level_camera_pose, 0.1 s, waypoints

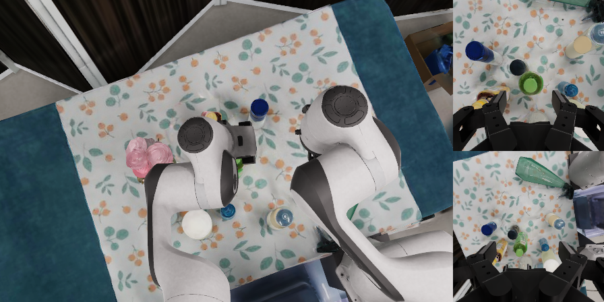R 184 1117 216, 0 100 0, 11 0 -99, 85. L 23 1298 235, 22 97 7, 9 5 -99, 62. Camera 1591, 1 98 18, 100 -1 0
R546779304500600500511500401085 L506824309522597507509505401062

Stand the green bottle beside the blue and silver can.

R546779304499600500511500401085 L507833308522597503511501401062
